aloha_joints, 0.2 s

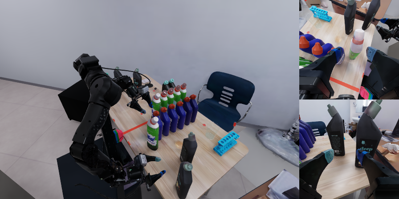R joints -51 35 0 69 50 5 67, 117 -383 152, 95 -31 -1, -31 -95 0, 51. L joints -31 -13 61 118 -36 6 63, 201 -142 266, 25 -78 -57, -94 -33 4, 55. Camera -120 -639 784, 44 66 -60, 83 -55 0
[-0.537, -0.219, 1.068, 2.061, -0.622, 0.103, 1.098, 0.59, -0.887, 0.605, 0.007, 1.208, 0.866, 0.091, 1.172, 0.54]

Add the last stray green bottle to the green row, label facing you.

[-0.524, -0.195, 1.103, 2.056, -0.582, 0.114, 1.080, 0.60, -0.886, 0.605, 0.007, 1.208, 0.866, 0.091, 1.172, 0.55]
